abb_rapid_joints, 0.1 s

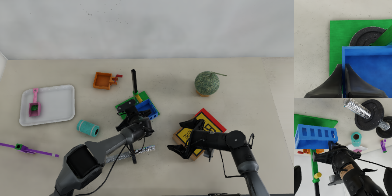R joints 2 68 -38 63 58 95, 232 -128 217, 29 75 -60, -84 49 21, 103. L joints -50 118 -79 42 57 -104, 363 60 86, 49 28 -83, 49 -87 0, 3. Camera -2 -7 1046, 43 -1 -90, -2 -100 0
T_ROB_R: MoveAbsJ [2.3,67.6,-37.9,62.7,58.2,94.9], vmax, fine, tool0;
T_ROB_R: g_MoveTo 103.4;
T_ROB_L: MoveAbsJ [-50.3,117.5,-79.1,41.6,56.5,-104.2], vmax, fine, tool0;
T_ROB_L: g_MoveTo 3.0;

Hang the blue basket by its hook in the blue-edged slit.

T_ROB_R: g_MoveTo 104.4;
T_ROB_L: MoveAbsJ [-50.1,118.3,-77.9,42.7,55.0,-106.0], vmax, fine, tool0;
T_ROB_L: g_MoveTo 0.0;
